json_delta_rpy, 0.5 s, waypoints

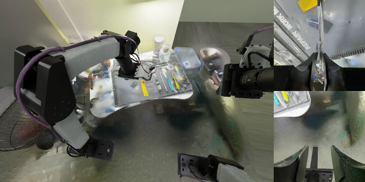R 268 -269 183, 48 1 -88, 4 -100 1, 45. L 363 134 69, 6 -15 -99, -98 15 -9, 15. Camera 54 -2 564, 42 13 -90, 15 -99 -8

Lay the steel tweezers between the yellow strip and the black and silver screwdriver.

{"right": {"position": {"x": 0.0, "y": 0.1, "z": -0.2}, "rotation": {"roll": 0.0, "pitch": 0.1, "yaw": -0.1}}, "left": {"position": {"x": 1.2, "y": -42.0, "z": 6.2}, "rotation": {"roll": 2.8, "pitch": 3.1, "yaw": 47.7}, "grip": 0.00}}
